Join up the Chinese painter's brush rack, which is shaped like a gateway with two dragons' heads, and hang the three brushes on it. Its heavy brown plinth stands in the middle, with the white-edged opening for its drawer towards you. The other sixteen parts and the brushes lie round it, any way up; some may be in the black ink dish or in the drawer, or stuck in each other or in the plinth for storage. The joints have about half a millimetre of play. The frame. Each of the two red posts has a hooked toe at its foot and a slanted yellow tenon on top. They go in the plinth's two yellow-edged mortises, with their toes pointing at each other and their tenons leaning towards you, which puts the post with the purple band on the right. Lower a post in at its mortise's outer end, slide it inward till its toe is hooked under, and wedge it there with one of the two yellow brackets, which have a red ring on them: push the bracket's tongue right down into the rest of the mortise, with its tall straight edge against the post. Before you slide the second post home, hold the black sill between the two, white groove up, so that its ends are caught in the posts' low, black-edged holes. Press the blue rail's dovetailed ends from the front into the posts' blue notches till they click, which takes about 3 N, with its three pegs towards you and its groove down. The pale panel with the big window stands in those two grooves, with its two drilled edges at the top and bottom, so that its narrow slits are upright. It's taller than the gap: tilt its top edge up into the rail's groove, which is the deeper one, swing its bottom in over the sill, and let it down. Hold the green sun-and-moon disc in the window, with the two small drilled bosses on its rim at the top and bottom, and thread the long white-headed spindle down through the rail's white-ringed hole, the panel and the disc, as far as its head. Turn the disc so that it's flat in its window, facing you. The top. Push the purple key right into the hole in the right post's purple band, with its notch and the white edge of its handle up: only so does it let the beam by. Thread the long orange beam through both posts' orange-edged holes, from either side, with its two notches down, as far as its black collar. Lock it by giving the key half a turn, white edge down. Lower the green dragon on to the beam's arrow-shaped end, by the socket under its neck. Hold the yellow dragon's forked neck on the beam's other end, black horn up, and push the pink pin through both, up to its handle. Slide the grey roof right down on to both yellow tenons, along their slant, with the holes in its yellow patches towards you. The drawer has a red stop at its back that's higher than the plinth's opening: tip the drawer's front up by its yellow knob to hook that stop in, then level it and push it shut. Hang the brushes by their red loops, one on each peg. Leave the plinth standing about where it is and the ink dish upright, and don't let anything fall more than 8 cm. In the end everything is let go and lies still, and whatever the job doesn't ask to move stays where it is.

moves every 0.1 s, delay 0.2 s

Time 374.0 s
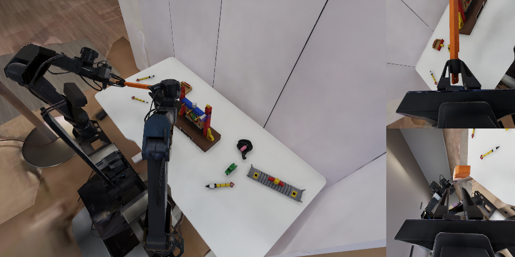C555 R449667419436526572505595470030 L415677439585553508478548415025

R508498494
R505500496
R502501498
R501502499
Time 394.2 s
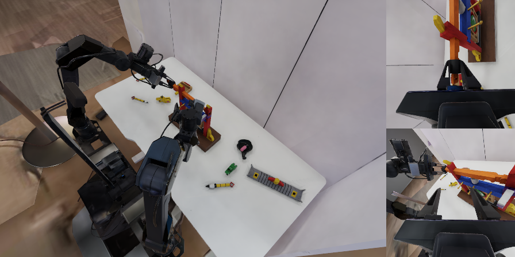C555 R490664392487525596585553498070 L477672432583555491449570450025

hold
hold
hold
hold
hold
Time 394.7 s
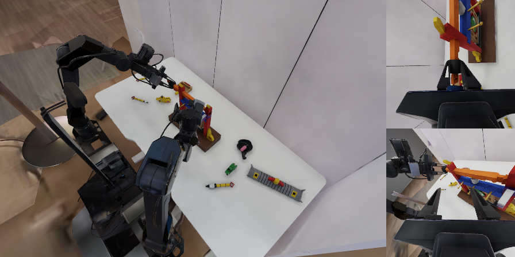C555 R490664392487525596585553498070 L477672431583554491449570450025

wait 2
L503500497499501500500
L506500494499502500500
L506500494
L505500495
L505500495
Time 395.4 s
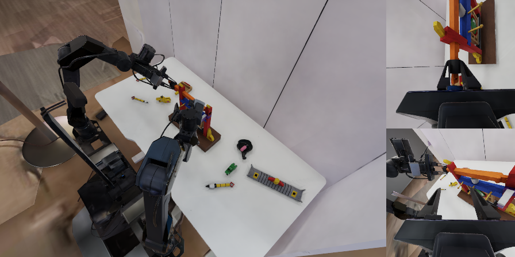C555 R490664392487525596585553498070 L479672430583554489448570451025

L505500494
L505500494
L505500494
L505500494
